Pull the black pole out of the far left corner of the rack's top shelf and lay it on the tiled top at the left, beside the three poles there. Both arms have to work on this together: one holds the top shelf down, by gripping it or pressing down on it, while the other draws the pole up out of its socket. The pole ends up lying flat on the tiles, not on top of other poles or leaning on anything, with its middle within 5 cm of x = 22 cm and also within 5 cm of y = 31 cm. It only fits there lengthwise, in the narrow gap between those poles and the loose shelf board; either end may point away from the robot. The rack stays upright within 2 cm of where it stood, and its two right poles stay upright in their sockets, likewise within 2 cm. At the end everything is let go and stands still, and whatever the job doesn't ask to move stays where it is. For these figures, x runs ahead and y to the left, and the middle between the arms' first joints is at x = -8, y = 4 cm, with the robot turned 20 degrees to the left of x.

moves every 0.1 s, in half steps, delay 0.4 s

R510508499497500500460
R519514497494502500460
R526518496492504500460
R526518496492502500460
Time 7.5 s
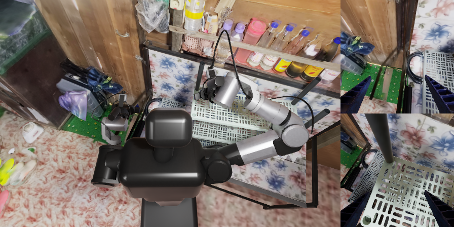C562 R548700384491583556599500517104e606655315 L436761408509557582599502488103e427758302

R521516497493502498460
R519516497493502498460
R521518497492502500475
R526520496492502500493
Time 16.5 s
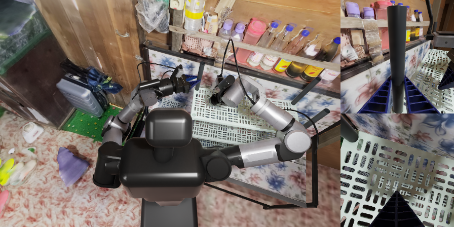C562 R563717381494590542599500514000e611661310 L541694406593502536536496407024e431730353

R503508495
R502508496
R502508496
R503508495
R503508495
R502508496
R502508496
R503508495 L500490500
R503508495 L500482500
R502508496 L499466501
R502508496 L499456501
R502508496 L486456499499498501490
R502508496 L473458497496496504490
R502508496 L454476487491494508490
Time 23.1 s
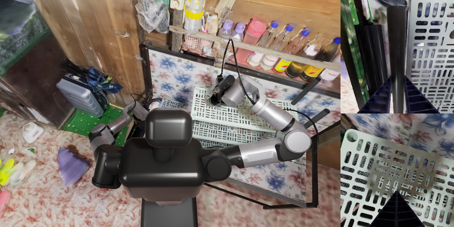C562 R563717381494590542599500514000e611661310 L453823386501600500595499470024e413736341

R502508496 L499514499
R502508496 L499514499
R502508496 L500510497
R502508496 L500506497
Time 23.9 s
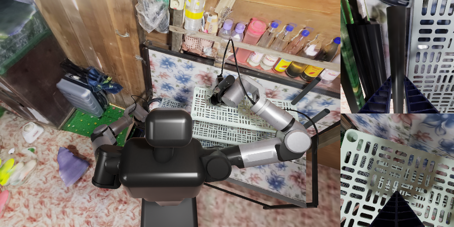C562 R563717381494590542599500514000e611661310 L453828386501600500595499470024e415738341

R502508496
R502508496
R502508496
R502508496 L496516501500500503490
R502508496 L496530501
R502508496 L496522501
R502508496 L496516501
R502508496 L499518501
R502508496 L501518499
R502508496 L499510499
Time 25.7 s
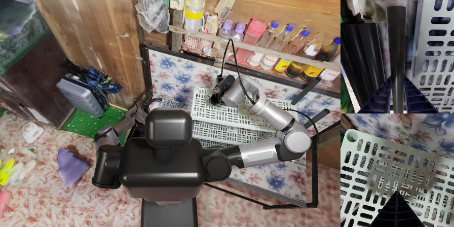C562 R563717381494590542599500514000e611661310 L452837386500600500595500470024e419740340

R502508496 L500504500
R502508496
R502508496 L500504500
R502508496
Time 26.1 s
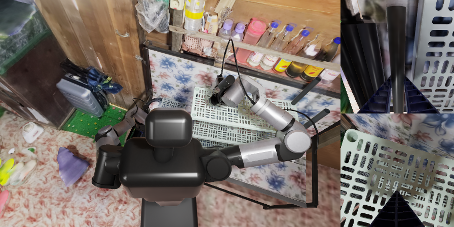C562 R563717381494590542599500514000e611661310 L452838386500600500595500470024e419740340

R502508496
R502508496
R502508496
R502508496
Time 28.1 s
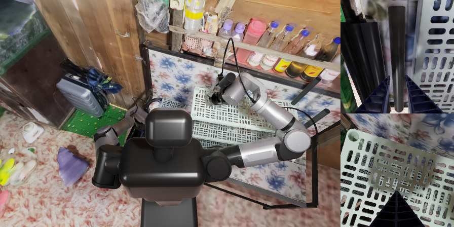C562 R564712380495591540599500514011e610660311 L452831385499600499595501470032e416738341

R500490503 L504484507
hold
hold
hold
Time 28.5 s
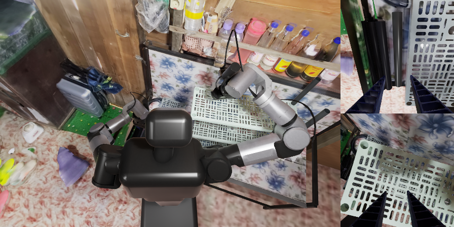C562 R563702381494591540599500514040e608657313 L452815386499600500595501469050e411734342

hold
hold
hold
hold
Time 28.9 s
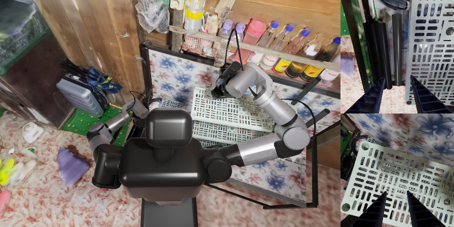C562 R563702381494591540599500514040e608657313 L452815386499600500595501469050e410734342

hold
hold
hold
hold
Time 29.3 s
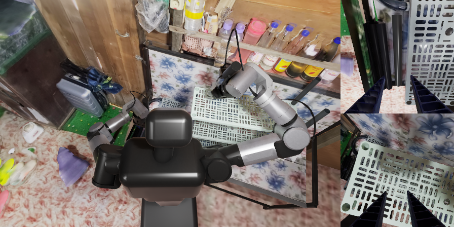C562 R563702381494591540599500514040e608657313 L453815386499600500595501469050e410734342

hold
hold
hold
hold
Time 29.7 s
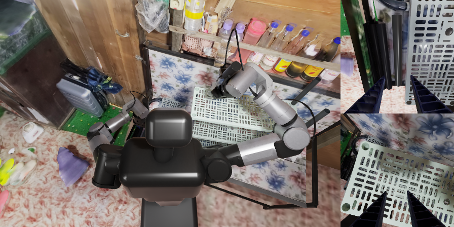C562 R563702381494591540599500514040e608657313 L453815386499600500595501469050e410733342

done
